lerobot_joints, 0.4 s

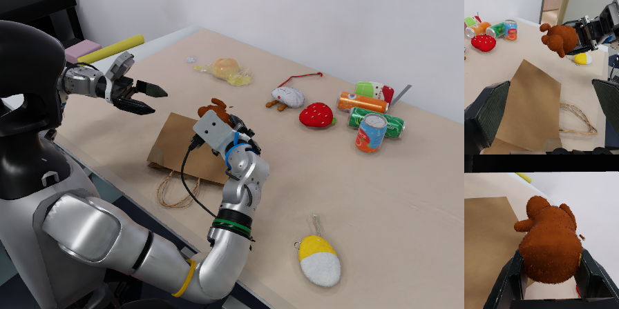R joints -41 -45 13 -5 15 -1 46, 348 -53 163, 51 85 -17, 69 -28 66, 40. L joints -28 48 22 -28 -63 66 -34, 290 99 179, 52 -84 -17, -82 -54 18, 82. Camera -70 -476 640, 53 50 -69, 69 -72 0
{"right_j1.pos": -40.6, "right_j2.pos": -45.0, "right_j3.pos": 12.9, "right_j4.pos": -4.8, "right_j5.pos": 15.4, "right_j6.pos": -0.7, "right_j7.pos": 46.4, "right_grip.pos": 49, "left_j1.pos": -27.7, "left_j2.pos": 47.7, "left_j3.pos": 21.9, "left_j4.pos": -28.1, "left_j5.pos": -63.0, "left_j6.pos": 65.5, "left_j7.pos": -33.9, "left_grip.pos": 100}

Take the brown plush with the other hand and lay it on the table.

{"right_j1.pos": -43.7, "right_j2.pos": -42.4, "right_j3.pos": 14.6, "right_j4.pos": 0.9, "right_j5.pos": 12.3, "right_j6.pos": -17.2, "right_j7.pos": 51.5, "right_grip.pos": 41, "left_j1.pos": -36.1, "left_j2.pos": 44.5, "left_j3.pos": 16.6, "left_j4.pos": -23.3, "left_j5.pos": -67.3, "left_j6.pos": 68.5, "left_j7.pos": -32.9, "left_grip.pos": 100}
